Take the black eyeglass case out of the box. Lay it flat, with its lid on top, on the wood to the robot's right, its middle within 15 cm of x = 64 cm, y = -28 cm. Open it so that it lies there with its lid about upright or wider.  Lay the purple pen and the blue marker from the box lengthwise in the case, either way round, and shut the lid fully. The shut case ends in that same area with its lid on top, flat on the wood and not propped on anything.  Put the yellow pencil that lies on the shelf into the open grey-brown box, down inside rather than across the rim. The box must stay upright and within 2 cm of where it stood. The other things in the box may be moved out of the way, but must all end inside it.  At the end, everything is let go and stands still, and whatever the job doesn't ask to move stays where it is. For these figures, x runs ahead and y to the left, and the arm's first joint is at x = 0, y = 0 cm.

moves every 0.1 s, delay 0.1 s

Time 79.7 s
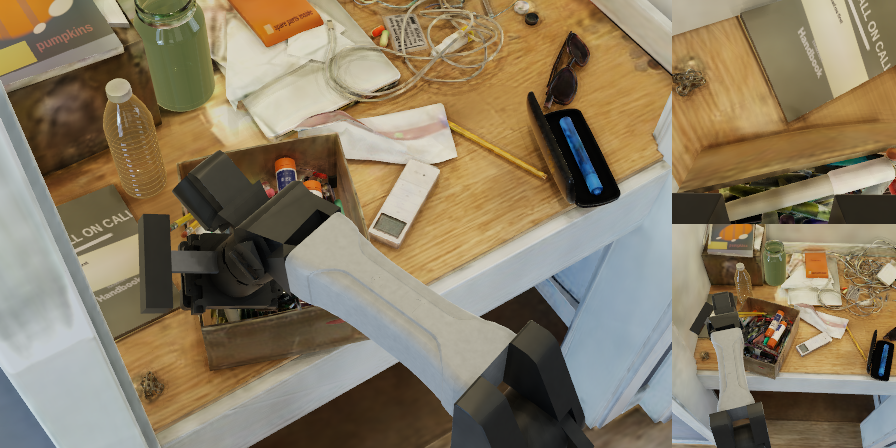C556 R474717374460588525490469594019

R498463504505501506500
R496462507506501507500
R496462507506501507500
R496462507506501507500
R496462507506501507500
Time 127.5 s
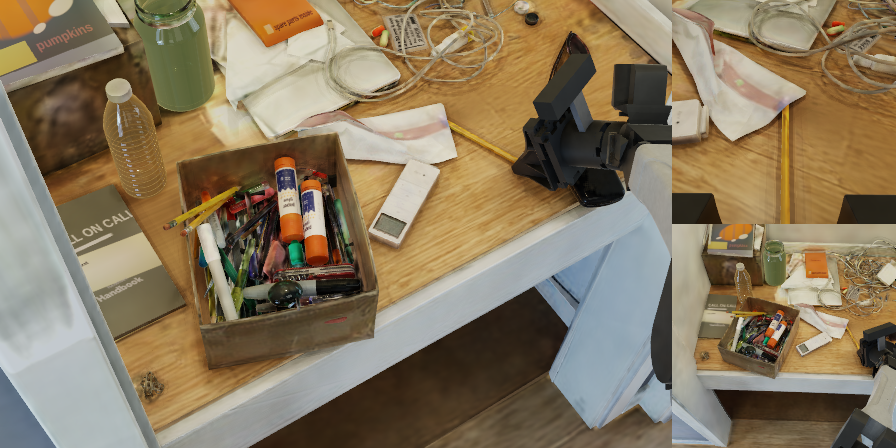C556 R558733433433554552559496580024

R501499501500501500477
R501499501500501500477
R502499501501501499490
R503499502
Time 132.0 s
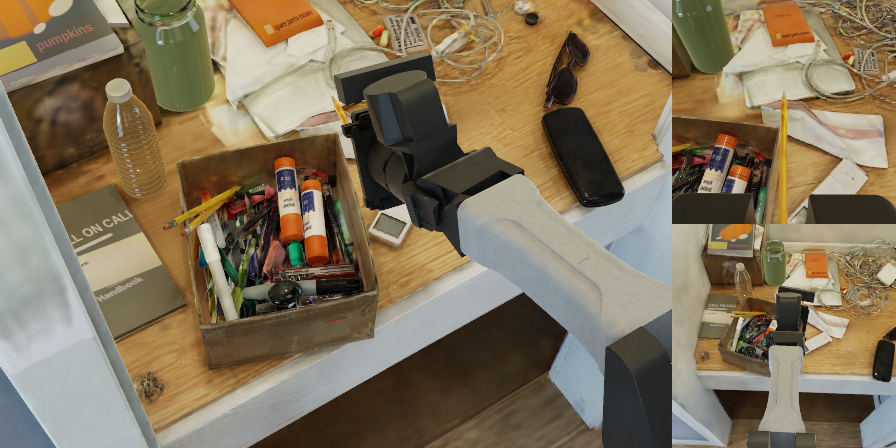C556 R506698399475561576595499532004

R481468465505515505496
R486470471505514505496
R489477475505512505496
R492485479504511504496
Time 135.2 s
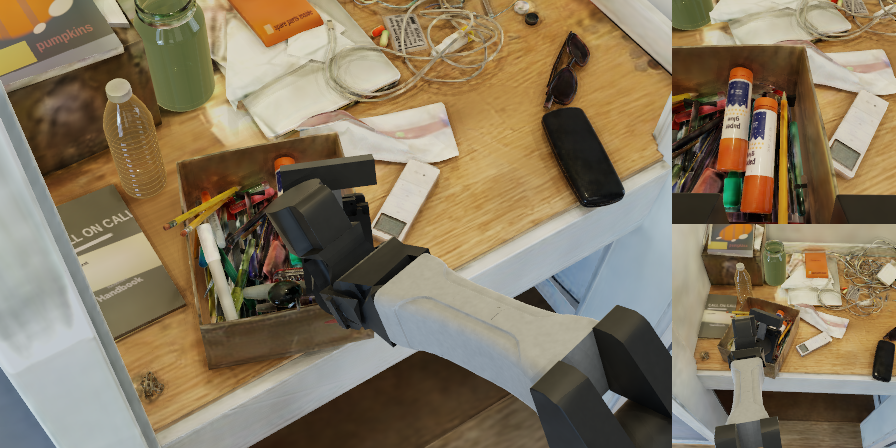C556 R499716384494564577599494513020

R492461495503499504500
R490442497506499507500
R490428492507498508500
R488430495508498509500
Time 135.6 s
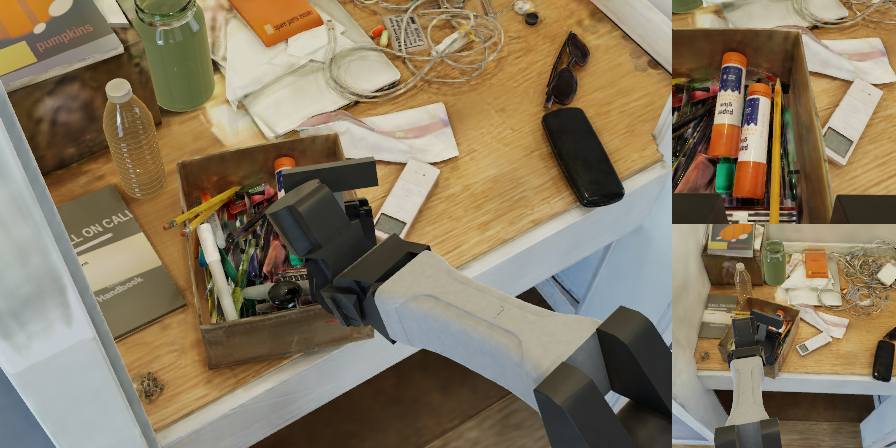C556 R502714381496568574599491513020

R487425492508496510500
R493430480503492507528
R499433468498489505528
R497438470498488505540
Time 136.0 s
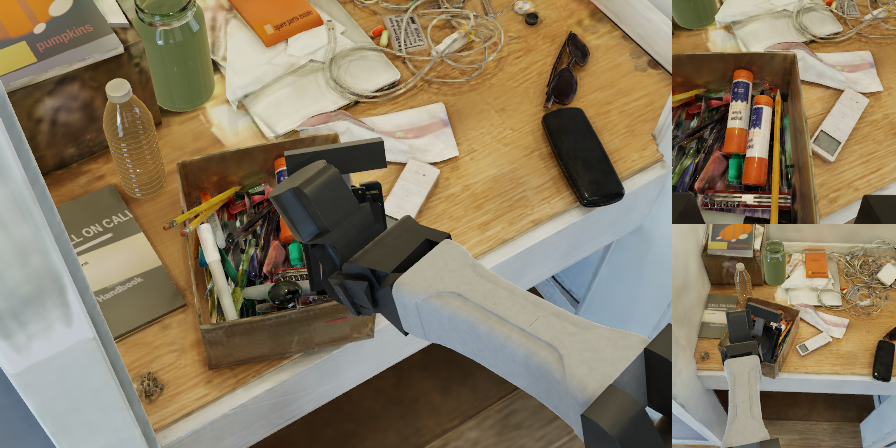C556 R503702375493570571598492517051

R494443477501489507523
R493453482502490506514
R495462484501491504500
R495466486501492504500
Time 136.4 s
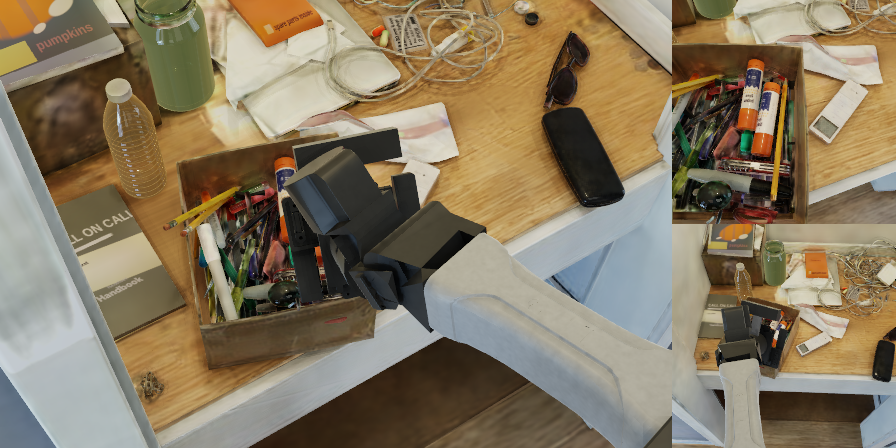C556 R504695369488573567597494523074

R494465489503492505500
R495462490504493505500
R496461489504493505500
R497463489503494504500
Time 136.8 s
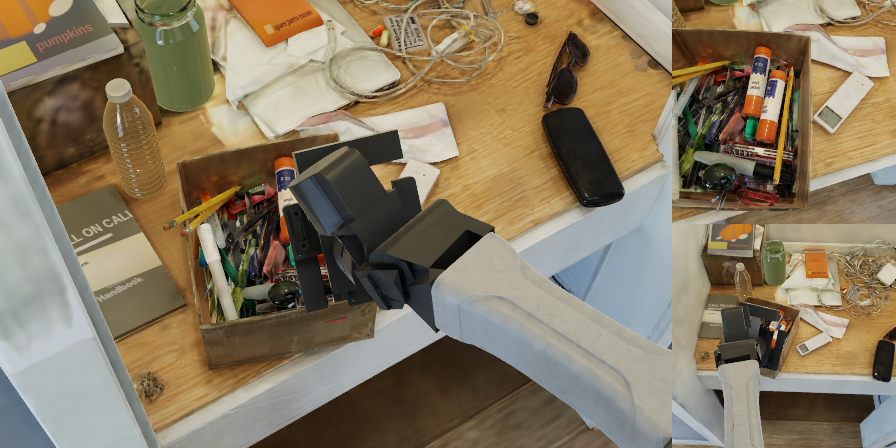C556 R505694366486575564596495527074

R496465491504494504500
R494467494505495505500
R494467496505496505500
R494468496505496505500
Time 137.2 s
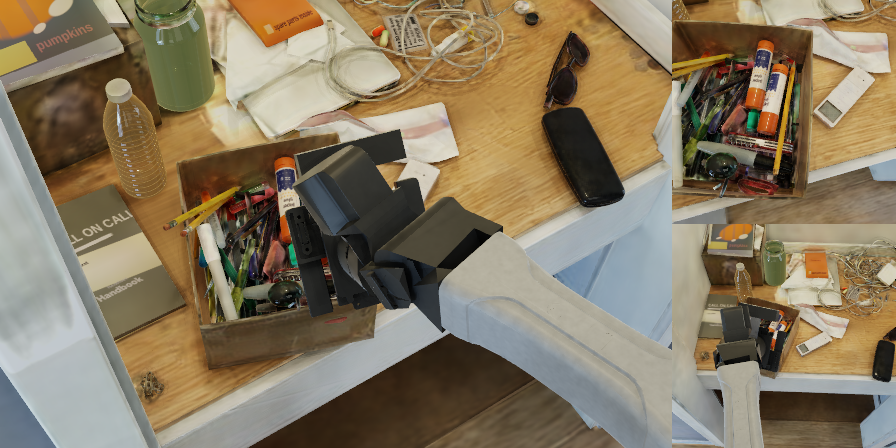C556 R505693365485577562596495529074

R494468497506496505500
R494468497506496505500
R494471498506497504500
R496481500504498503500
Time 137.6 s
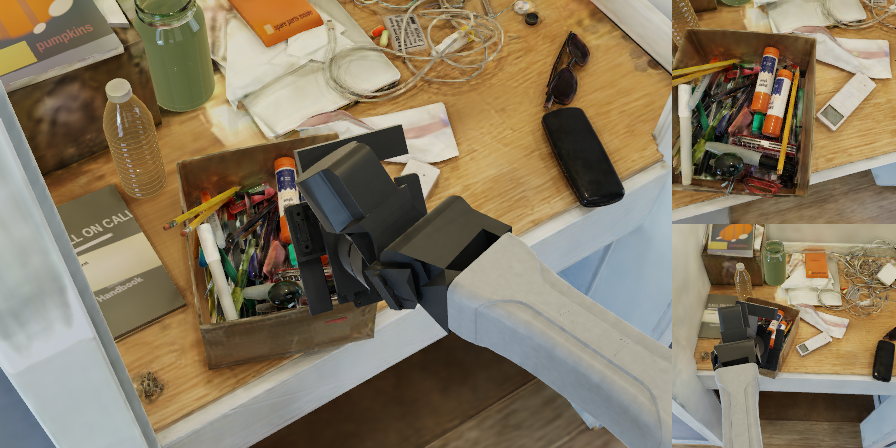C556 R504686364481574565595497531074

R499494500
R501505500
R500506500
R501506500
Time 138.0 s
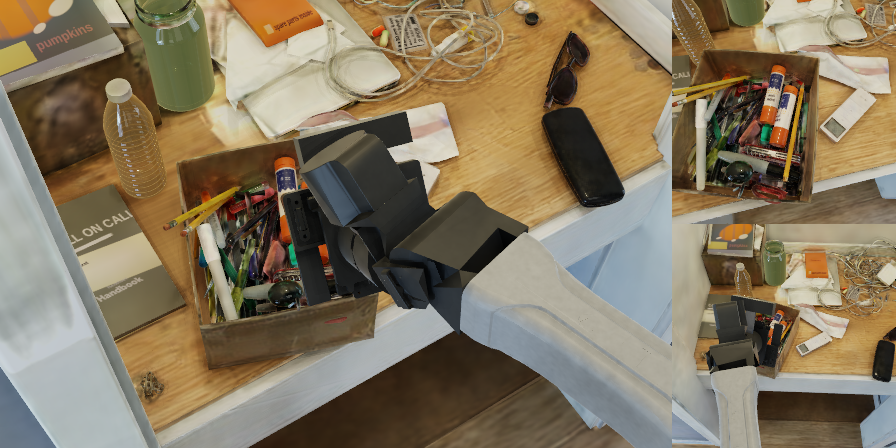C556 R504683364479572566595498532074

R501506500
R501506500
R501506500
R501506500
R501506500
R500506500
R500506500
R501506500
R501506500
R501506500
R501506500
R500505500
R500503501
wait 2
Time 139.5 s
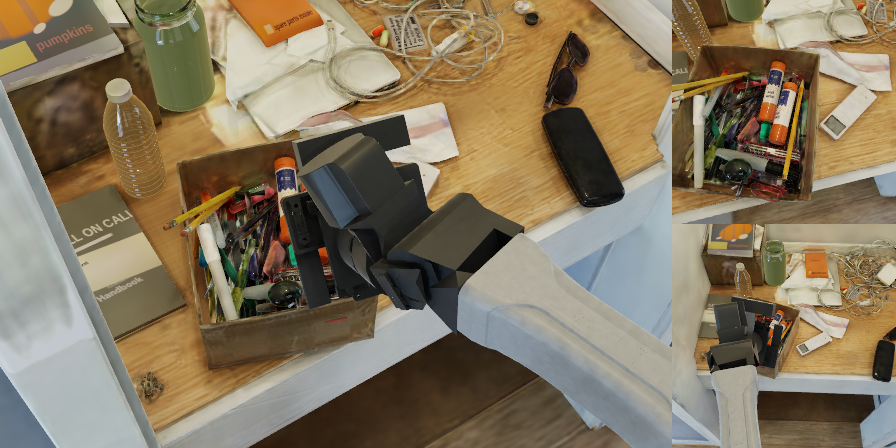C556 R504685364480573565595498532074

hold
hold
hold
hold
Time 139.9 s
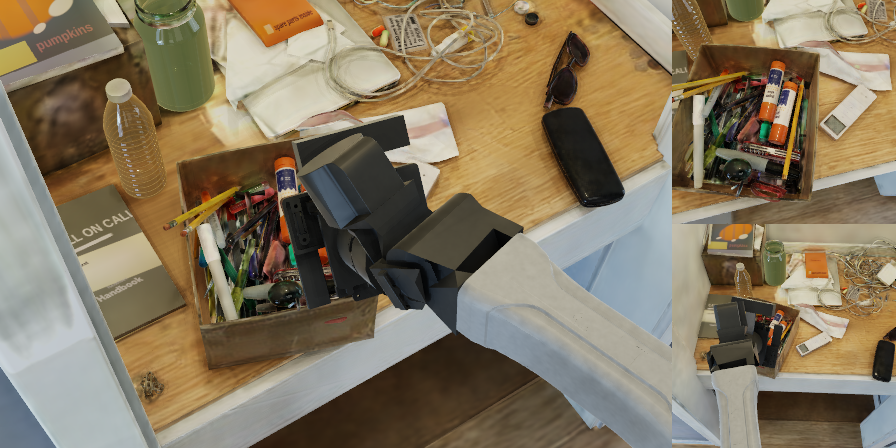C556 R504685364480573565595498532074

hold
hold
hold
hold
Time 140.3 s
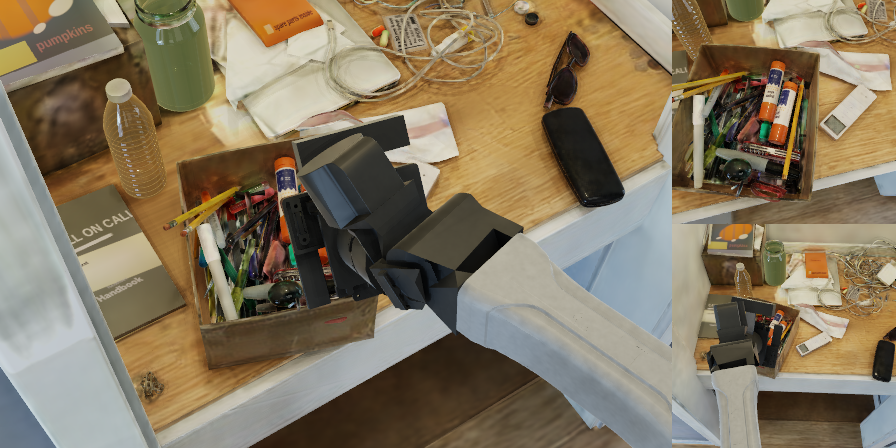C556 R504685364480573565595498532074

hold
hold
hold
hold
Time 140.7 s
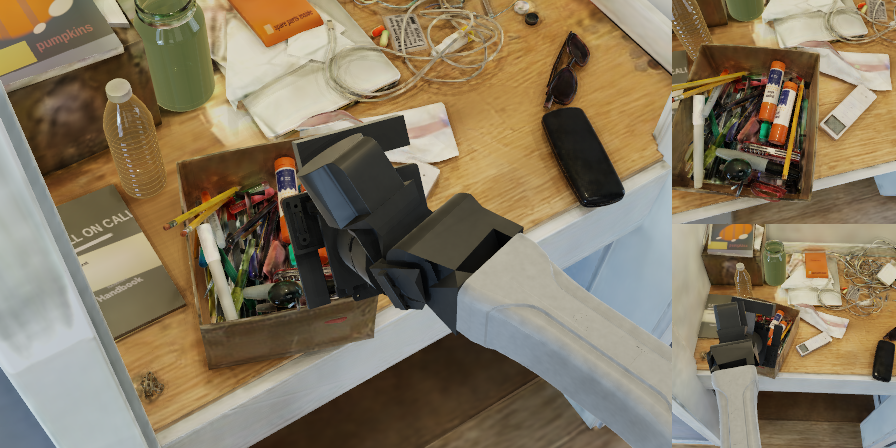C556 R504685364480573565595498532074

done
